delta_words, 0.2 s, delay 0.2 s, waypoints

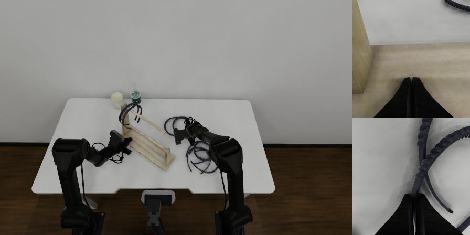R 88 967 557, -7 91 41, -20 -42 89, 5. L -239 961 514, 53 45 71, 80 0 -60, 0. Camera 982, 2 82 57, 100 -2 0

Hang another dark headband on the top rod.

R left 5 up 57 near 16 tipaway 1 cw 4 tipleft 7 close 5 L left 4 down 11 near 6 tipnear 2 tipleft 1
